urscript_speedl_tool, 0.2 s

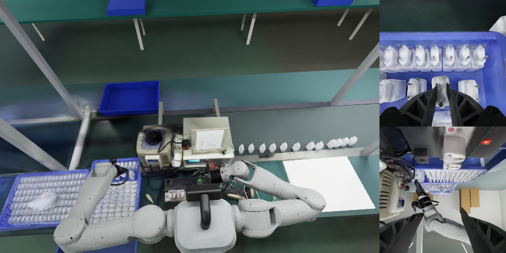R -3 1039 369, -92 38 -6, 6 0 -100, 55. L -453 1186 497, -2 91 42, 100 0 6, 15. Camera 1303, -1 82 57, 100 2 0

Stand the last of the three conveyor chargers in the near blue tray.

speedl(in_tool([0.000, 0.000, 0.000, 0.00, 0.00, 0.00]), a=5) # right
rq_move(84) # right
speedl(in_tool([-0.033, 0.001, 0.070, 0.00, -0.01, 0.00]), a=5) # left
rq_move(255) # left
